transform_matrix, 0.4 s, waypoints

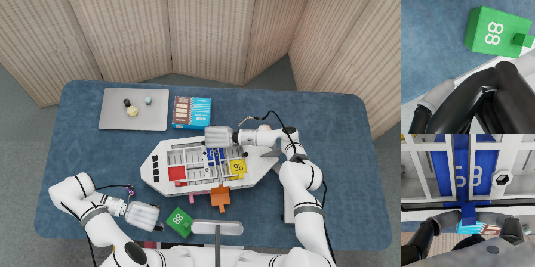R 473 5 151, 33 13 -94, -17 98 7, 17, tips 3 100 118, -8 119 144, -14 80 85, -30 80 74, -46 82 67. L 155 210 132, -11 -23 -97, -40 -88 26, 35, tips 9 94 126, 27 125 146, 22 86 74, 40 82 70, 57 84 61. Camera -16 50 1337, 40 0 -92, 3 -100 1
right matrix: -0.929 -0.170 0.328 0.473 -0.135 0.983 0.128 0.005 -0.344 0.075 -0.936 0.151; gripper: 0.017; thumb: 0.003 0.100 0.118; index: -0.008 0.119 0.144; middle: -0.014 0.080 0.085; ring: -0.030 0.080 0.074; little: -0.046 0.082 0.067
left matrix: 0.912 -0.396 -0.112 0.155 -0.411 -0.881 -0.235 0.210 -0.005 0.260 -0.966 0.132; gripper: 0.035; thumb: 0.009 0.094 0.126; index: 0.027 0.125 0.146; middle: 0.022 0.086 0.074; ring: 0.040 0.082 0.070; little: 0.057 0.084 0.061

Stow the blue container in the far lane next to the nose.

right matrix: -0.931 -0.160 0.329 0.457 -0.125 0.984 0.127 0.100 -0.344 0.077 -0.936 0.152; gripper: 0.000; index: -0.008 0.118 0.144
left matrix: 0.912 -0.396 -0.112 0.155 -0.411 -0.881 -0.235 0.210 -0.006 0.260 -0.966 0.132; gripper: 0.040; thumb: 0.009 0.094 0.125; index: 0.027 0.125 0.145; little: 0.057 0.084 0.062
